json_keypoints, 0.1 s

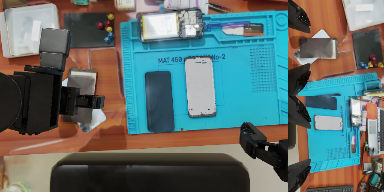R 257 -240 144, 41 0 -91, 1 -100 0, 82. L 310 188 51, 4 0 -100, -11 -99 0, 82. Camera 298 21 703, 2 0 -100, 0 -100 0
{"right": {"points": [208.1, -240.5, 253.8, 256.6, -189.1, 144.2, 257.3, -291.5, 144.3]}, "left": {"points": [305.3, 188.6, 170.5, 303.8, 137.3, 50.5, 315.4, 239.0, 50.6]}}

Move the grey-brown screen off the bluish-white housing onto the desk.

{"right": {"points": [206.7, -246.3, 253.6, 256.5, -195.3, 144.3, 256.4, -297.7, 144.5]}, "left": {"points": [310.7, 188.3, 167.6, 306.8, 137.4, 47.6, 319.3, 239.1, 47.8]}}
